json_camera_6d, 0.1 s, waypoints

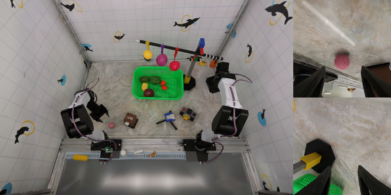R 426 -73 921, 15 10 98, 30 95 -14, 37. L -287 146 946, 34 65 68, 68 -67 29, 50. Camera 945, -4 -50 -87
{"right": {"position": [0.426, -0.073, 0.921], "rotation": [0.944, -0.312, -0.109, 0.296, 0.945, -0.137], "gripper": 0.037}, "left": {"position": [-0.287, 0.146, 0.946], "rotation": [-0.648, -0.364, 0.669, 0.680, -0.672, 0.294], "gripper": 0.050}}

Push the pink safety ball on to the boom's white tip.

{"right": {"position": [0.425, -0.073, 0.921], "rotation": [0.945, -0.311, -0.102, 0.296, 0.945, -0.139], "gripper": 0.036}, "left": {"position": [-0.278, 0.157, 0.935], "rotation": [-0.691, -0.183, 0.700, 0.576, -0.724, 0.380], "gripper": 0.050}}
